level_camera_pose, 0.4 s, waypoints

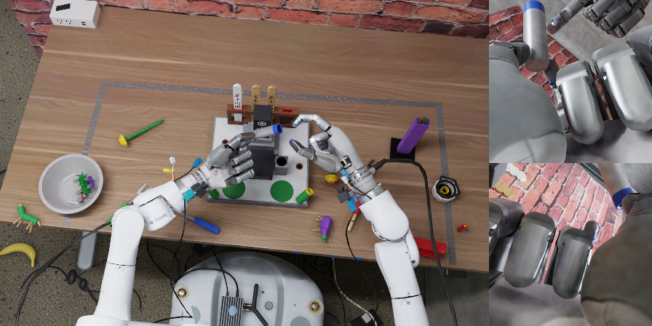R 111 1023 495, -98 -11 15, -14 -9 -99, 34, tips -26 -142 240, -22 -183 240, -2 -142 143, 18 -144 136, 36 -150 126. L 26 1046 504, 71 -69 15, 62 71 33, 19, tips -43 149 229, -44 177 230, -14 143 136, 7 145 130, 26 151 122. Camera 1352, 0 92 38, 100 0 0
R528756374402489515486491401034t500500500i500500500m500500500r500500500l500500500 L506761376571431515562571533019t500500500i500500500m500500500r500500500l500500500

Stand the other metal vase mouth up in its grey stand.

R518753375402490516485493401036t500499500 L507761376571431515563571532010
